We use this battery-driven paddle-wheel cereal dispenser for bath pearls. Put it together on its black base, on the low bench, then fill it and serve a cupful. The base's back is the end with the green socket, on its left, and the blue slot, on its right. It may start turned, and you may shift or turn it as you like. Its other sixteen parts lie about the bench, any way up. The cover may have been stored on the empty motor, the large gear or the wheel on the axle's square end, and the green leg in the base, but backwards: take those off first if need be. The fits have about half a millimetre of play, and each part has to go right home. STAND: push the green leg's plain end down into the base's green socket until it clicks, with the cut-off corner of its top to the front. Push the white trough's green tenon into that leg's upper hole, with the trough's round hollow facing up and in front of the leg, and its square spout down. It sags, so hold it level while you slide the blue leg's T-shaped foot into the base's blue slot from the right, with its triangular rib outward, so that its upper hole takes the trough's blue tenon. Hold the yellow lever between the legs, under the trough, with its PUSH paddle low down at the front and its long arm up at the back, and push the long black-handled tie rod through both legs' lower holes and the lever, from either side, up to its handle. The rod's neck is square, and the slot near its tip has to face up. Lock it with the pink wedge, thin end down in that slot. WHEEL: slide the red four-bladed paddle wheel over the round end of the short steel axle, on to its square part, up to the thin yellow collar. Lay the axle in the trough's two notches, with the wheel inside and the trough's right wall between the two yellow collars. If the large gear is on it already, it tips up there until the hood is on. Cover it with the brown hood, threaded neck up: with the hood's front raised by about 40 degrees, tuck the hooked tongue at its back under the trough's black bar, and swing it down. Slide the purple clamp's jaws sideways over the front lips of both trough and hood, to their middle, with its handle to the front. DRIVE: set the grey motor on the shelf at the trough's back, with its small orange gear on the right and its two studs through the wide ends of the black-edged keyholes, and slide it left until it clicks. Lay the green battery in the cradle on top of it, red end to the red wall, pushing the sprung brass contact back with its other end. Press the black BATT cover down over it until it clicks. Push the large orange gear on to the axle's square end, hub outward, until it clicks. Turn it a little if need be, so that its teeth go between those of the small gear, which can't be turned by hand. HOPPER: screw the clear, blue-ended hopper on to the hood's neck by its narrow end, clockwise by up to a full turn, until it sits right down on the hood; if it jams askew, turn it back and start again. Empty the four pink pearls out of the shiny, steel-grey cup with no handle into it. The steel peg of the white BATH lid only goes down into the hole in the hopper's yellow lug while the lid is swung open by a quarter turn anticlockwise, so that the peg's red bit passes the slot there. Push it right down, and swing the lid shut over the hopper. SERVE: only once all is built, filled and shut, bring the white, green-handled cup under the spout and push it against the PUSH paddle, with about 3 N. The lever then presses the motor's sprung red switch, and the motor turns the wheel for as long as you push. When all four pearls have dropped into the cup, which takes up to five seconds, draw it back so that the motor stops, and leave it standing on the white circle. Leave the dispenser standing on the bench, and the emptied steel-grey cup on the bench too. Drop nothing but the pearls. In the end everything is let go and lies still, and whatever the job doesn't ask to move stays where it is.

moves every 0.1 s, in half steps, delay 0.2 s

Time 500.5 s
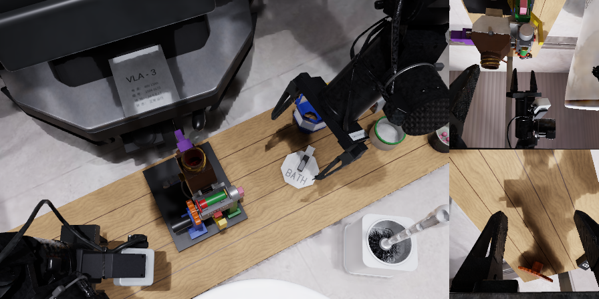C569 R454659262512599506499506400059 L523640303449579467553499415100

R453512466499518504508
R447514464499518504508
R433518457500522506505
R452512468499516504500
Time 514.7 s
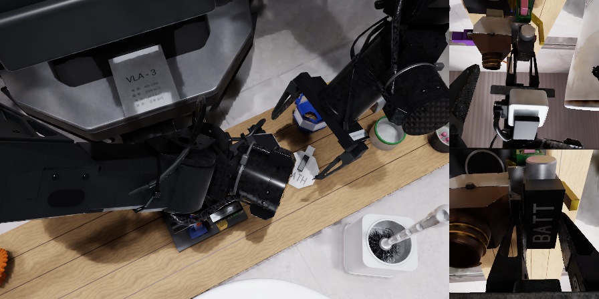C569 R495657288504600496545495411026 L523640303449579467553500415101

R497514503
R497514503
R497514503
R499514504
R497514503
R497512503
R497512503
R497512503
R497512501
R497512503
R499510502
R500506500
R500502500
R500500500
R499502502501500503515
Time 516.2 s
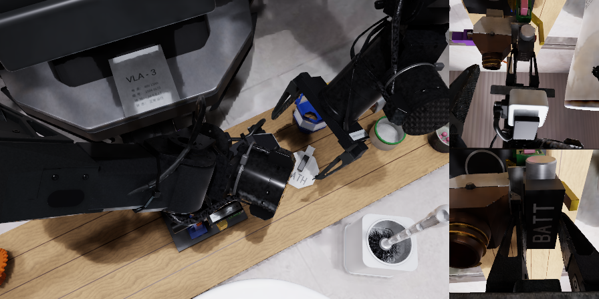C569 R495657288504600496546495411026 L523640303449579467553500415101

R500502500499500502515
R500500500499500502512
R503494497
R504492495
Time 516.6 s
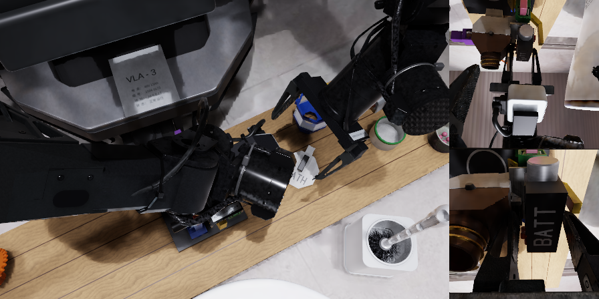C569 R495658288502600497546496411038 L523640303449579467553500415101

R503492497
R503492499
R503480499
R503466499
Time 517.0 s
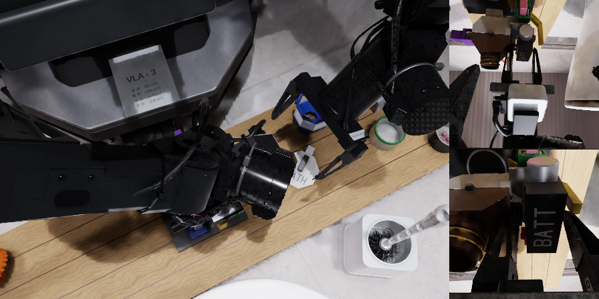C569 R495658288502600497546496411038 L523640303449579467553500415101

R504442499
R503426499
R503448499
R503478497
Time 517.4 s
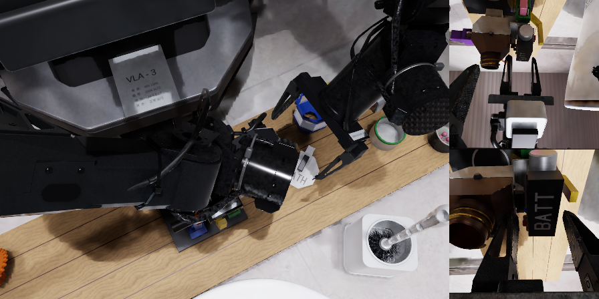C569 R494651289501600497546497411038 L523640303449579467553500415101

hold
hold
hold
hold
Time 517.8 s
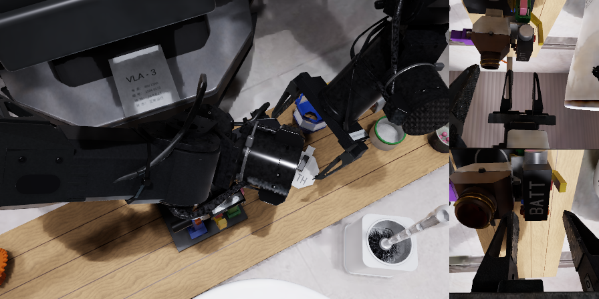C569 R495646288503600497546496411038 L523640303449579467553500415101

R470508489498496510500 L478494501501502496500
R440516476496490518500 L458488504504504495500
R407526464494484528500 L422476510504510495489
R387526459494482534500 L407474511505514493489
R379528459495482538505 L395470513502516494490
R376530460496480541505 L396472511498512493500
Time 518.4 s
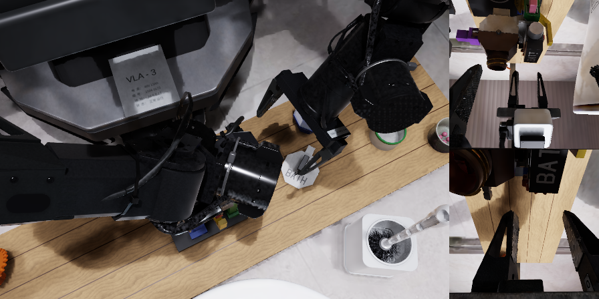C569 R483650283490599493553500415038 L515638305454584471552499414094

R376534462500478542505 L413476511496510494500
R378536462501478545500 L429482508494510498500
R378538462502476547500 L461488501496506501500
R379538463504474548500 L481494500
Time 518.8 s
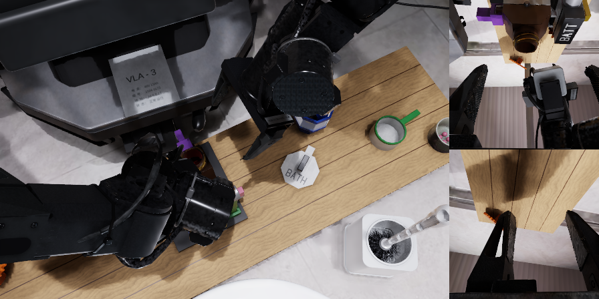C569 R460656275465593487563513423044 L499634307458587474546496411087

R381544470509470552505 L494498498
R385546471512470555505 L496498499
R397550480516470557500 L496498499
R406552483520470558500 L496498499
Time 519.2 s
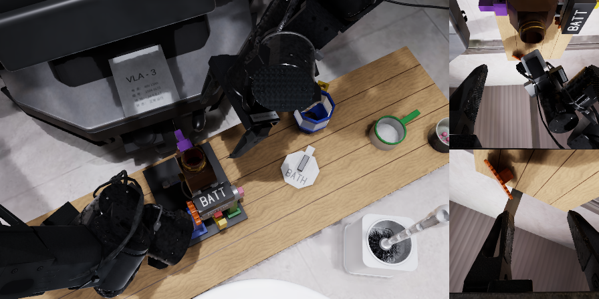C569 R437663267439577480568537437047 L496633307457586474545495411087

R421552489525470556500
R431552492527472554500
R451540495519482537500
R465530496512490519500
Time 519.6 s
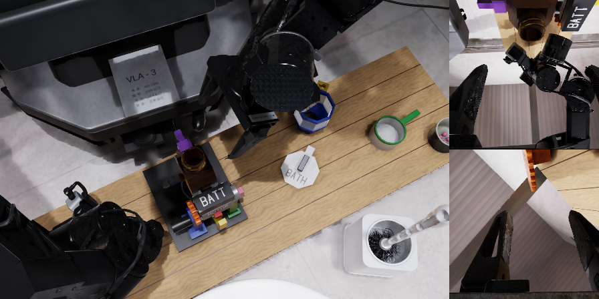C569 R419672263419551473558571459049 L496633307457586473545495411087

R481512493504496506500
R491502490
R496498494
R496498499
